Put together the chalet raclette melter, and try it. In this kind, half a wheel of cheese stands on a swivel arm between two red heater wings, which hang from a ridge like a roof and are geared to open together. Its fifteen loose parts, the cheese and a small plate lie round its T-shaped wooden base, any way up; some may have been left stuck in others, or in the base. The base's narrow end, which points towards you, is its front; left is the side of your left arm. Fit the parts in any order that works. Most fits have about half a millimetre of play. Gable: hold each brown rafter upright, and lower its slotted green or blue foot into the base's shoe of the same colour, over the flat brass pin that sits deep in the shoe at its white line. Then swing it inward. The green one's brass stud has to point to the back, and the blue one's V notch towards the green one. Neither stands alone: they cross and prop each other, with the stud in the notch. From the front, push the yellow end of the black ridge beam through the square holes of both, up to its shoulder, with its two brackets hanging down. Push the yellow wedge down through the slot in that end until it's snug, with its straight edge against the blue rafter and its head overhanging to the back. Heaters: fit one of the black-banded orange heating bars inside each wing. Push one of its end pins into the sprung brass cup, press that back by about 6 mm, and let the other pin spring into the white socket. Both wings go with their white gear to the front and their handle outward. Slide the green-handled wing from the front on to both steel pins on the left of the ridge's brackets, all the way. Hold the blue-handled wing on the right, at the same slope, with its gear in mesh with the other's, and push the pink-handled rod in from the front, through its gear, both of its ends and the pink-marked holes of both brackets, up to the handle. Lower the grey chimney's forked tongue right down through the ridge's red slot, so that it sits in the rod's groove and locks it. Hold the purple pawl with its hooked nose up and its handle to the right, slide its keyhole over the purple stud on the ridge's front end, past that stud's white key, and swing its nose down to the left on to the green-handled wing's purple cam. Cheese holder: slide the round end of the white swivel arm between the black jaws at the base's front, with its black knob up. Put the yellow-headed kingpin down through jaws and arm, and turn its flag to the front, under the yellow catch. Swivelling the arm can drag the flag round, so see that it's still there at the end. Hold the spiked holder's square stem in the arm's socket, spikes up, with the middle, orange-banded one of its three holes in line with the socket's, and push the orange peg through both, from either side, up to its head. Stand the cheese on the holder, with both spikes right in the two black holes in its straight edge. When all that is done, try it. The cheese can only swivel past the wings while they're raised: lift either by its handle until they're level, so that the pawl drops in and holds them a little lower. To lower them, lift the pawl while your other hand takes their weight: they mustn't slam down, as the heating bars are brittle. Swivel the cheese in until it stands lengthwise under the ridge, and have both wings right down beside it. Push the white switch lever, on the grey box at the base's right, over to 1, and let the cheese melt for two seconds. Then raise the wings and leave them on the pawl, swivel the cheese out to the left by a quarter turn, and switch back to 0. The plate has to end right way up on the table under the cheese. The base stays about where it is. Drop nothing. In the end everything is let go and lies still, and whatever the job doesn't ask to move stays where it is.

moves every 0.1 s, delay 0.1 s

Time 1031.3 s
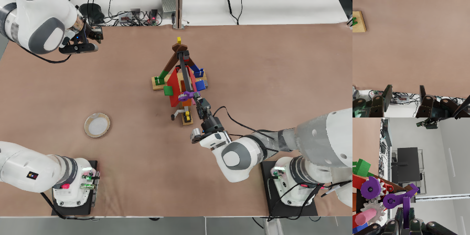C570 R513663337462495592502400496011e608567267 L404649394494590543401501484044e365564258

R497501511
R497501511
R497501510
R498501508
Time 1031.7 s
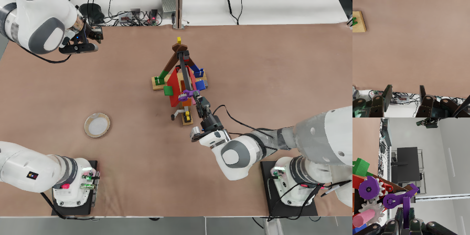C570 R513663339462495592502400496011e607567268 L404649394494590543401501484044e365564258

R498501507
R498501506
R498501506
R498501506
R498501505
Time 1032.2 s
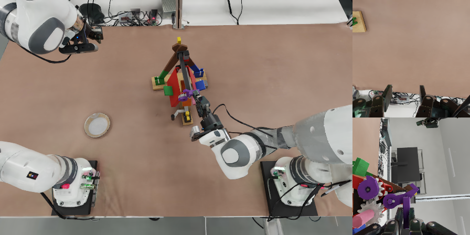C570 R513663340461495592502400496011e607567268 L404649394494590543401501484044e365564258

R500500500500500500490
R500500500
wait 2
R498499500500500493490
R497497501501500485490
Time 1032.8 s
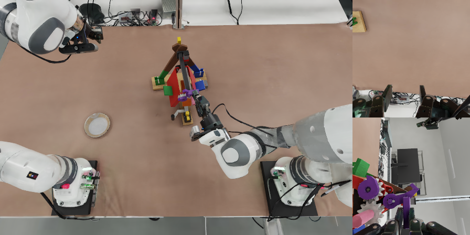C570 R512663340460495592502400496011e607567268 L404649394494590543401501484044e365564258

R495496501502501478490
R495495501502501475490
R495495501502502474490
R495496501502502473490
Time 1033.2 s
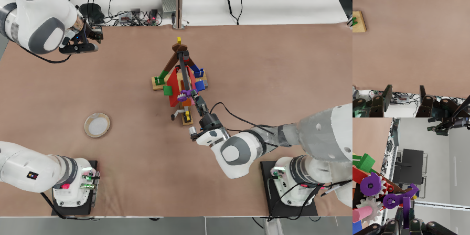C570 R510663339459500591483402492011e610567268 L404649394494590543401501484044e365564258

R494496500503502473490
R494497500503502473490
R494497500503502473490
R494498500503502473490
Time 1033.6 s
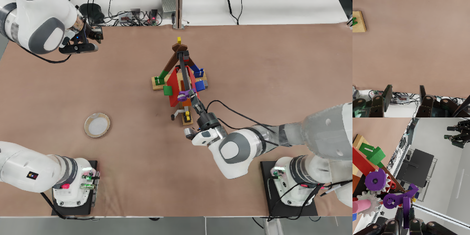C570 R508662339461506592458410488011e612566268 L404649394494590543401501484044e365564258

R493498500503502473490
R493499500503502473490
R493500500503502473490
R493500500504502473490
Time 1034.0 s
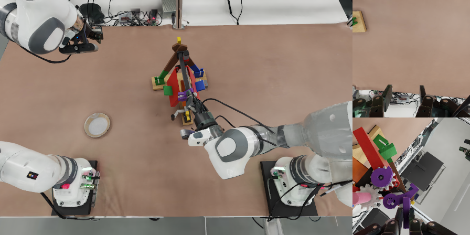C570 R506661339464512593436425486011e612566268 L404649394494590543401501484044e365564258

R492501499504502473490
R492502499504502473490
R492502498504503475490
R492503498504502476490
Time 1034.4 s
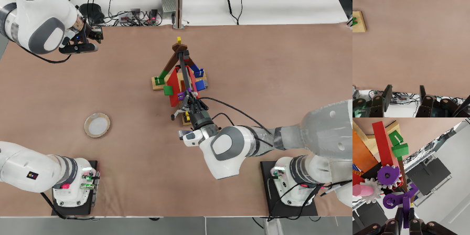C570 R504662339469518593419444483011e611566268 L404649394494590543401501484044e365564258

R493503499504502479490
R494502499504502481490
R495503499504502482490
R495503499504503482490
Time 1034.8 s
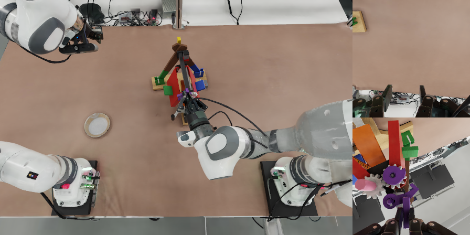C570 R502662339473521594409462482011e608567268 L404649394494590543401501484044e365564258

R495503499504503482490
R495503498504503482490
R496504498504502483490
R496504498504502483490
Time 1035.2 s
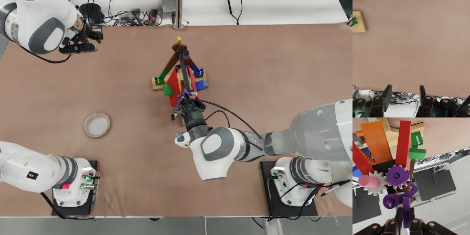C570 R501663339477522595404477482011e606568268 L404649394494590543401501484044e365564258

R497503499503502487490
R498502499502502491490
R499501499501502494490
R499501499501502496490
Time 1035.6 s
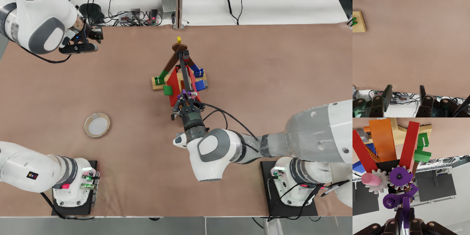C570 R501663338479522595403487481011e604569268 L404649394494590543401501484044e365564258

R500501499501502496490
R500501499501502497490
R500500500500501498490
R500500500500500500490
R500500500500500500514
R500500500500500500513
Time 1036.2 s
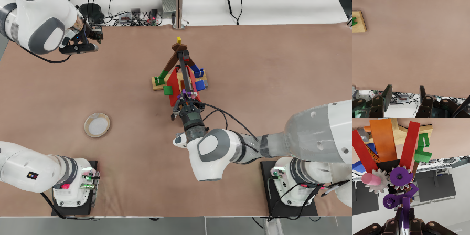C570 R501663338479522595403487481011e604569268 L404649394494590543401501484044e365564258

R500500500500500500513
R500500499500500500505
R499500497
R498500497
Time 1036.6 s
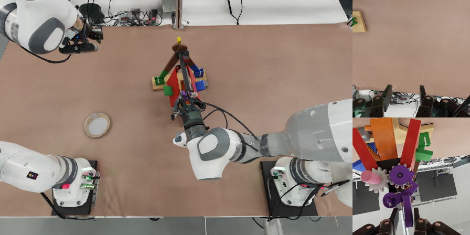C570 R501663339480522595402487482024e604569268 L404649394494590543401501484044e365564258

R498500497
R498500497
R499501497
R499501497
R499501497
R500500491
R502498485
R503496477
R506495472
R510493472
R512493479
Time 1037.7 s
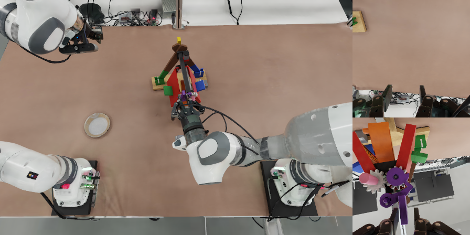C570 R499663335478522595403487480024e603569267 L404649394494590543401501484044e365564258

R514493482
R516492485
R517492485
R517492484
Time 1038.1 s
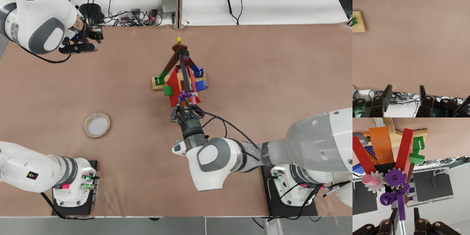C570 R499663331478522595403487480024e604569266 L404649394494590543401501484044e365564258

R516492483
R516492483
R516492485
R515492488
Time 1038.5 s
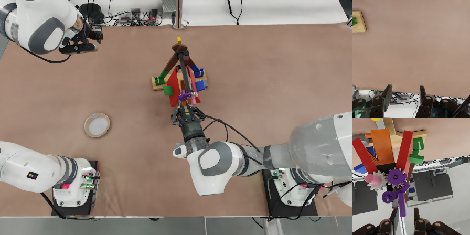C570 R500662328478522595403486480024e605568266 L404649394494590543401501484044e365564258

R515493491
R515494493
R515494494
R515494494
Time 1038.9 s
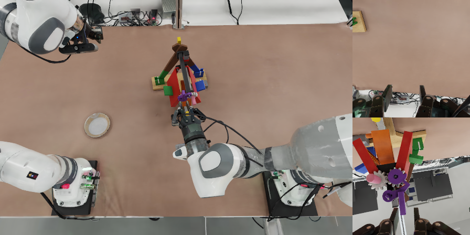C570 R500662327478522595403486480024e605568265 L404649394494590543401501484044e365564258

R512494494
R510495495
R509496495
R508496496
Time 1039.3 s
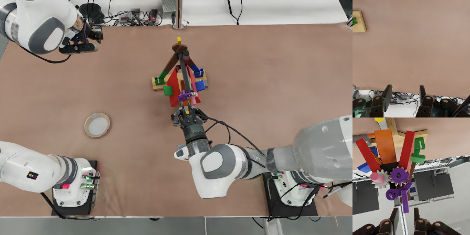C570 R501661326478522595403486481024e606568265 L404649394494590543401501484044e365564258

R508496496
R506496496
R506496497
R505497497
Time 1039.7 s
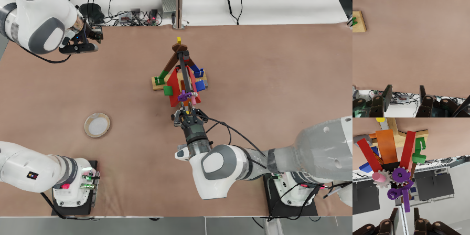C570 R502661326479522595403486481024e607567265 L404649394494590543401501484044e365564258

R505497498
R505497498
R505497498
R505497498
R505497498
R504497498
R503497498
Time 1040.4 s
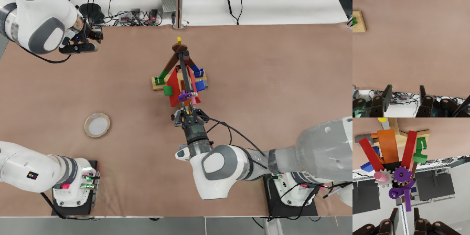C570 R503661326479522595403487482024e607567265 L404649394494590543401501484044e365564258

R501498499
hold
hold
hold
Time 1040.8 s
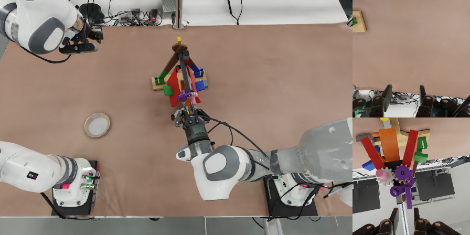C570 R504660325479522595403487482024e609567265 L404649394494590543401501484044e365564258

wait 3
R509502508498500500500
R519502516497500499500
R530502525495500499500
R537500532494499499500
R530498526495498500500
R530496526495497500500
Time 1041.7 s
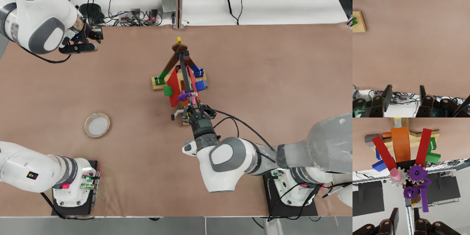C570 R512662332482526595402488485024e614566266 L404649394494590543401501484044e365564258

R530496526495496500500
R525497523496496500500
R529497526496496499500
R531497528496496499500
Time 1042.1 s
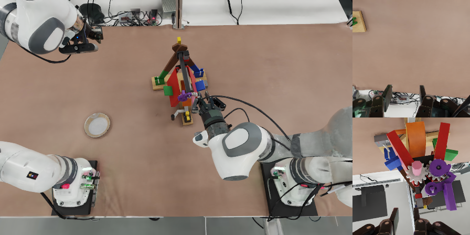C570 R521661339482531593402488485024e624564266 L404649394494590543401501484044e365564258

R532498529495496499500
R535497531495497500500
R537496531495497500500
R538496531495497500500
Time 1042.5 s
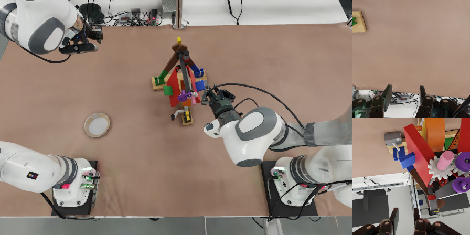C570 R531662347482536591402489485024e633564266 L404649394494590543401501484044e365564258

R527496522496497500500
R528496522496497500500
R528496524497496500500
R533497529496496499500
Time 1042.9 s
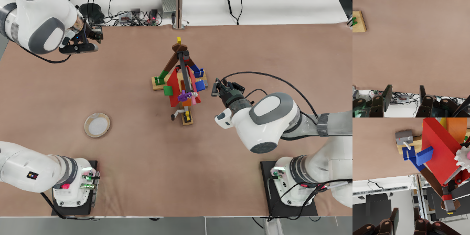C570 R540662355482541589402489485024e642565266 L404649394494590543401501484044e365564258

R528497524497497500500
R529495524497498500500
R530495524497497500500
R534496528496497499500
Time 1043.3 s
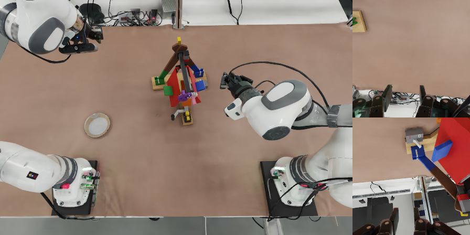C570 R549662362482545587402489485024e648566265 L404649394494590543401501484044e365564258

R529496523497498499500
R530495524497498500500
R531495525497497500500
R535496529496497499500e508502492
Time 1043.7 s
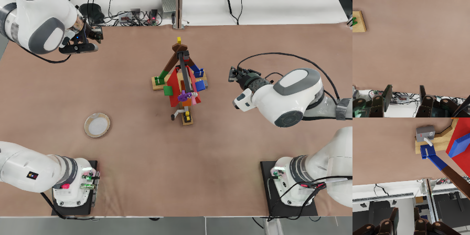C570 R558662369482550585402490485024e652567263 L404649394494590543401501484044e365564258

R529494525498498499500e504501492
R529493527498498499500
R530493529498498499500
R534494533497498499500
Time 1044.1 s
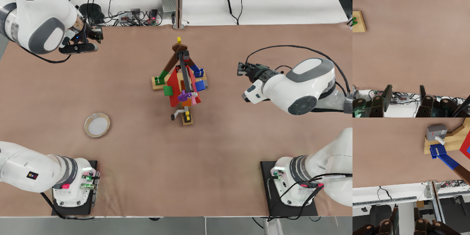C570 R567663375482554582402490485024e654567262 L404649394494590543401501484044e365564258

R528495529498498499500
R530496530497498499500
R531498532497498498500
R534500534496498498500
